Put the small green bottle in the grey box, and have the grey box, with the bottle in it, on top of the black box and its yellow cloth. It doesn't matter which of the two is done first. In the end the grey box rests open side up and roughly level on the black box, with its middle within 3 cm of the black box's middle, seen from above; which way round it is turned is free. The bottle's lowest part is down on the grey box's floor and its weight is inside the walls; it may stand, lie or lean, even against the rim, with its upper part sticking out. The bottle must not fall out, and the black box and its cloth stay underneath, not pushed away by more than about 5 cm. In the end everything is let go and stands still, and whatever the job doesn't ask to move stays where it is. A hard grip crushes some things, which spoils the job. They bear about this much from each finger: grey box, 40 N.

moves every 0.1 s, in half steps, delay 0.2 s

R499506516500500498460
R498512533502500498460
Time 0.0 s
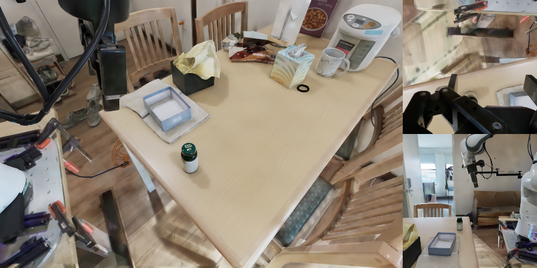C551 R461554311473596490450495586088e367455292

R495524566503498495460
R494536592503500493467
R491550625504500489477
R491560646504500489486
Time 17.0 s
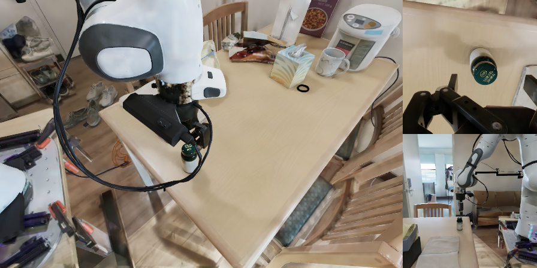C551 R491608326500600500423500564087e407463308

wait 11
R500516500
R501534504
R503568504
R503600506
R503612504
R503612504
R507590503
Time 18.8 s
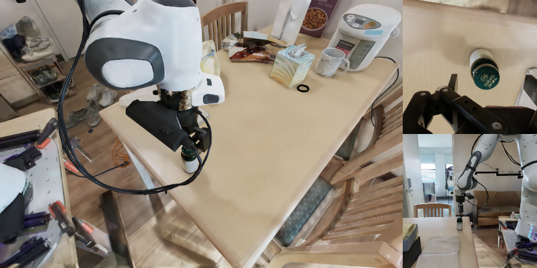C551 R490614327500600500423500564087e410466310

R511568504
R515542504
R515524504
R515514504
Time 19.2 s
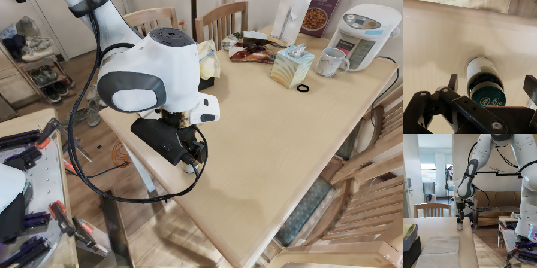C551 R489626327499600499423500564087e418471312

R513512504
R509512503
R507514503
R506512501
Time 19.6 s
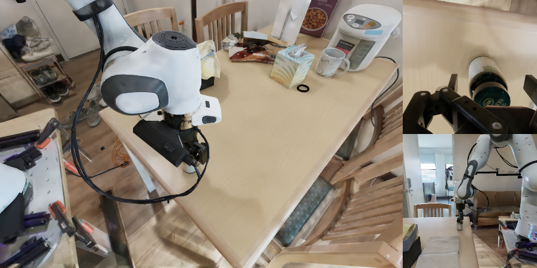C551 R490627327500600499423500564087e420472313

R506510501
R504506501
hold
hold
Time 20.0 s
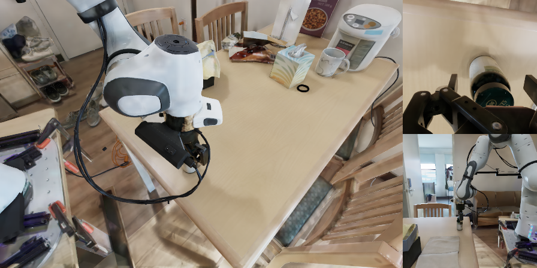C551 R491628327499600500423500564087e421473313

hold
hold
hold
R498498500500500500460
R498498500500500500460
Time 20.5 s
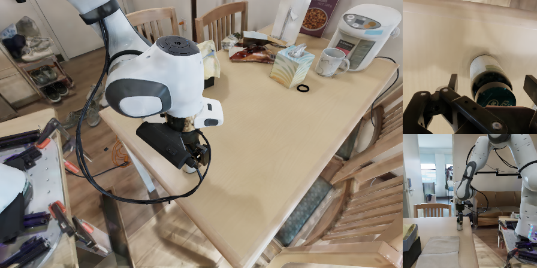C551 R491629327499600500423500564087e421474313

R498498500500500500460
R498498500500500500460
R498498498500500500460
R498498498500500500460
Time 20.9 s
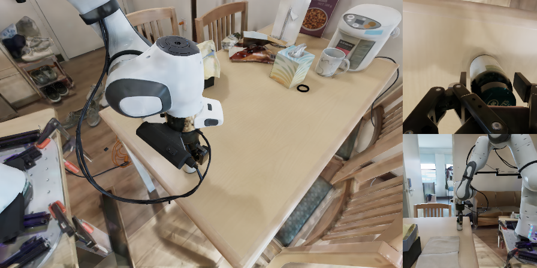C551 R491629327499600500423500564060e421474313

R498498498500500500460
R498498498500500500460
R498498498500500500460
hold
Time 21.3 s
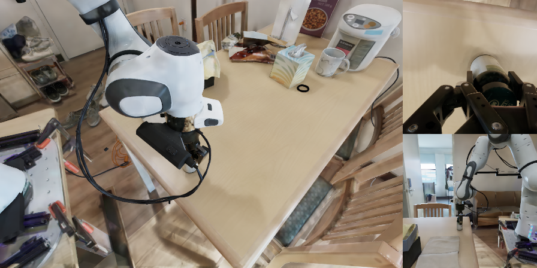C551 R491629327500600500423500564050e421474313

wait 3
R498482498
R498466498
R498432500
R494404499
R489366508
R486338513
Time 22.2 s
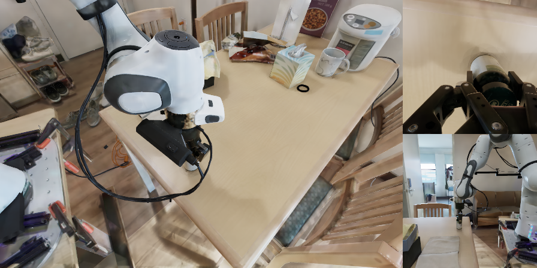C551 R492625328501600501423500564050e418471312

R484322537
R482318558
R482336593494502503490
R486358618492504501490
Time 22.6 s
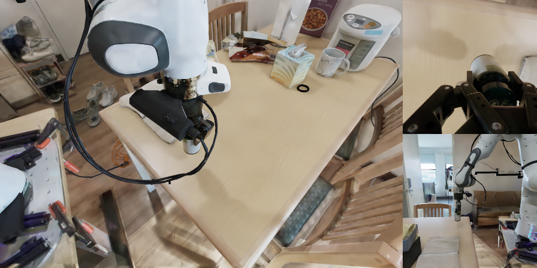C551 R493607331500600503423499564050e408464309

R493396645492504501490
R497428659490504502490
R503462668490506504490
R510484673490506504490
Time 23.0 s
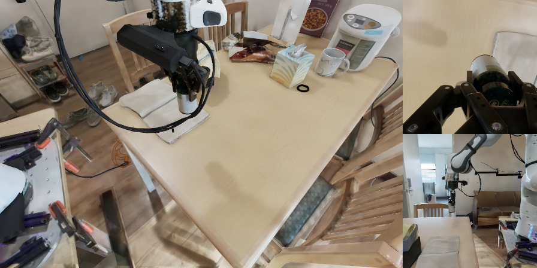C551 R490582351501600504422498562050e394459308

R516502676488506502490
R523512679488506502490
R524516683488506502490
R526516684488508502490
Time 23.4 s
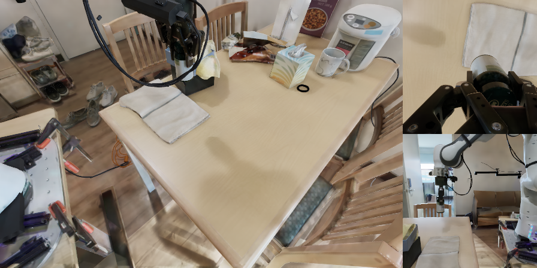C551 R488577378500600505422497562050e397461315

R528516686488508502490
R529516688488508500490
R529522688490508500490
R529530688490508500490
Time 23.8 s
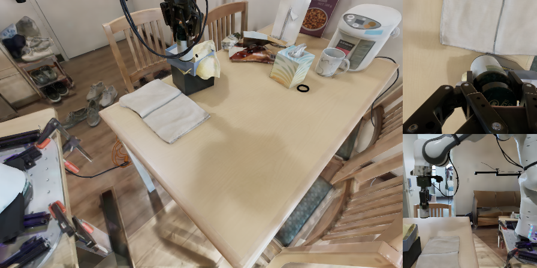C551 R487577405499600505422496562050e405468326

R528564651489508498490
R531596618487508498490
R530614568487508498490
R531616535487508498490
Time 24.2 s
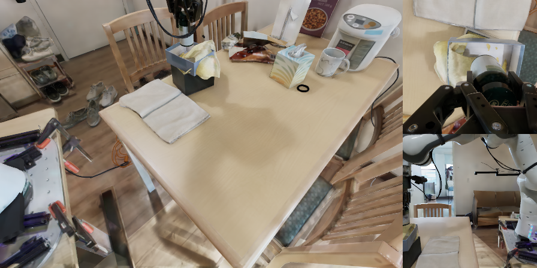C551 R487579431498600505421495562050e413480339

R527594514489508496490
R526570508491506493490
R521542506492506491490
R519524505494506491490
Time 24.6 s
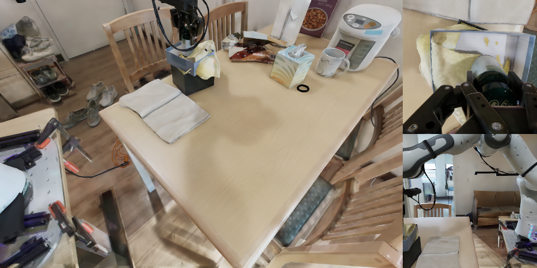C551 R488593437496600503422495562050e418490346

R519516505494506491490
R517514503492506491490
R516516501492506491490
R514516500492506491490
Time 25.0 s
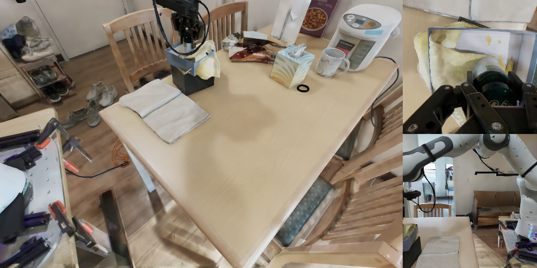C551 R489596437496600503422495562050e419492347

R511516502493506493490
R507514503495504497490
R505508503
R504502501
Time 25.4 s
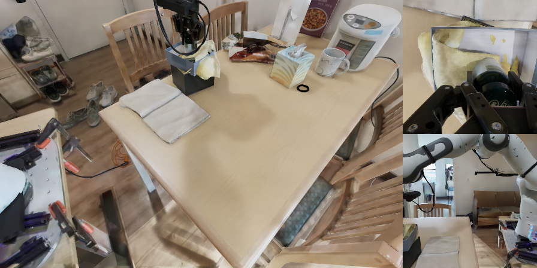C551 R490597437499600500423499564050e419493348

R504498497
R501496496
R497496494
R495498495
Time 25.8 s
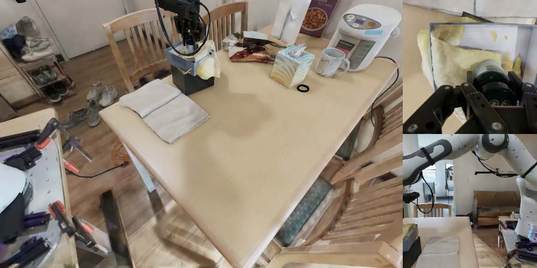C551 R491598438500600500424500564050e419494349

R493498495
R493498495
R495498497
R496498499
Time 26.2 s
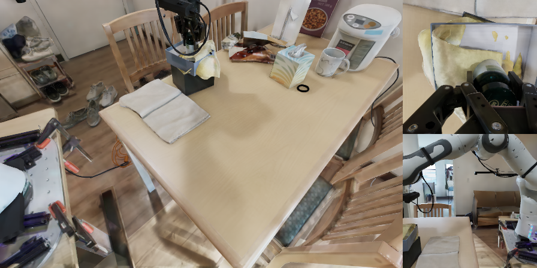C551 R491598438500600500424500565050e419494349

R496496499
R498496498
R498496500
R498496500
R498496500
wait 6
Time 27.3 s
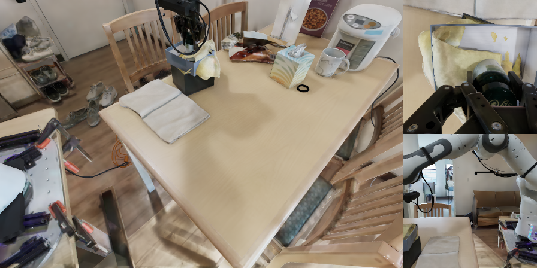C551 R491598438499600499424500564050e419494349

hold
R498508498
R498514498
R498516498
R500522498
R500526500
R500528502
R503532504
R503534506
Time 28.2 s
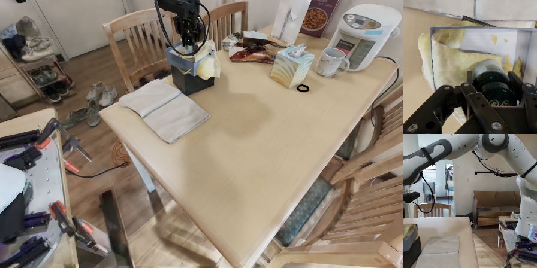C551 R490599437499600499424500564050e419494349

R505532505
R505536507
R505542507
R505544507
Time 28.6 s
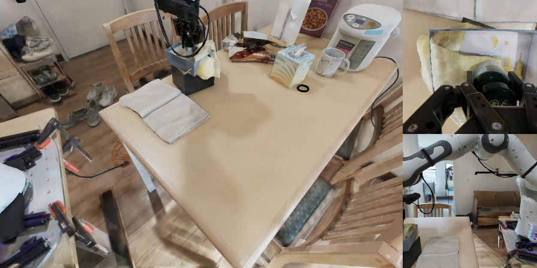C551 R490600436498600498424500564050e419495349

R500500500500500500490
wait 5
R500502500500500500530
R500502500500500500530
R500492500500500500530
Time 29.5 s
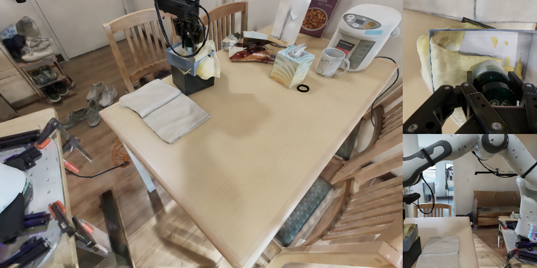C551 R490600436498600498424500564050e419495349

R500480500500500500522
R500452500500500500513
R500428500
R495394495
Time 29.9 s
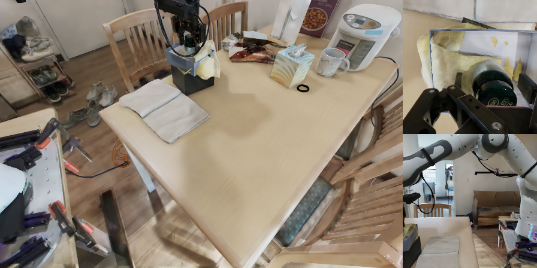C551 R490599436498600498424500564077e419494349

R488370490
R471380473
R456398455
R448434448
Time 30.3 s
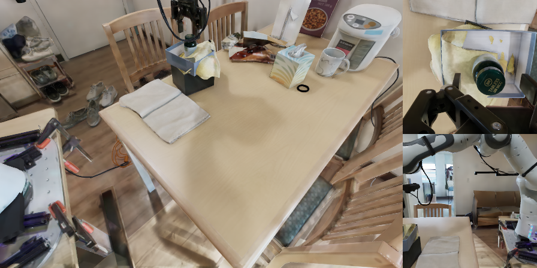C551 R490585435499600498424501564080e417489346

R445460443
R458482455
R471496471
R481502487
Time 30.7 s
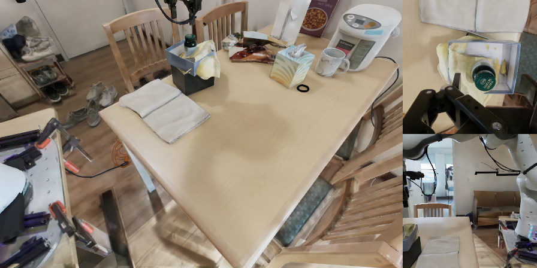C551 R485573430499600497424502564080e411480341

R489506498
R494504503506500501500
R497504507506500501500
R499500506506500499500
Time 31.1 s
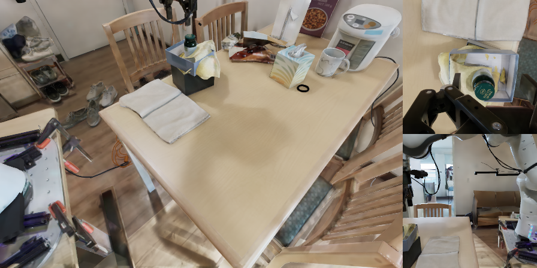C551 R482573426498600495424502564080e409477338

hold
hold
hold
hold
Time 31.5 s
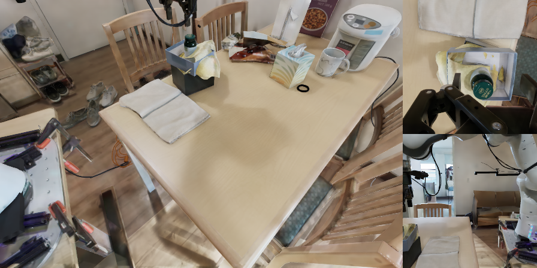C551 R482573427499600498424500565080e409476338

hold
hold
hold
hold
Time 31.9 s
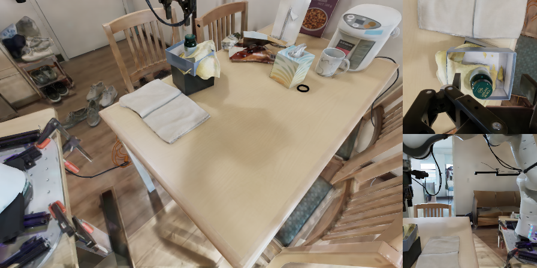C551 R482573427499600498424500565080e409476338

hold
hold
hold
hold
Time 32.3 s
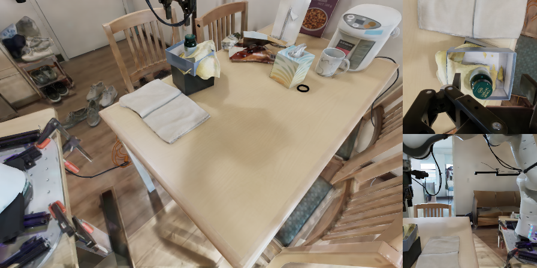C551 R482573427499600498424500565080e409476338

hold
hold
hold
hold
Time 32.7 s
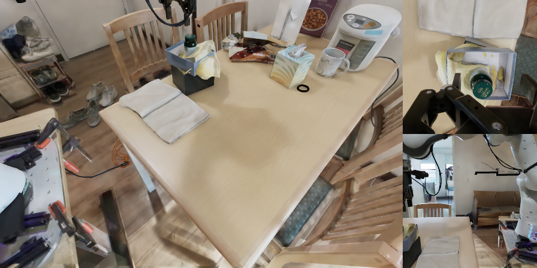C551 R482573427499600498424500565080e409476338

hold
hold
hold
hold
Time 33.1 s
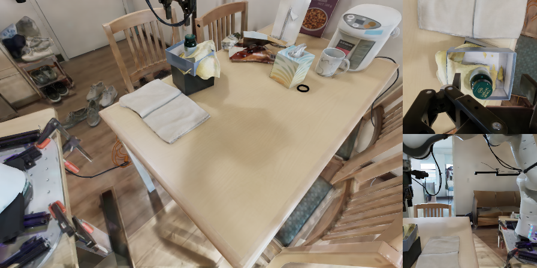C551 R482573427499600498424500565080e409476338

done
